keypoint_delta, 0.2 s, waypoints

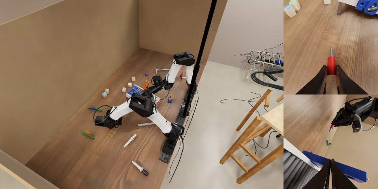R -10 941 875, -85 29 -44, -14 -93 -33, 3. L -184 997 738, 7 62 78, 99 6 -14, 13. Camera 1046, 0 72 70, 100 0 0

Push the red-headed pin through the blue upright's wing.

R498498504495498512494498512 L503495532507484508535482510
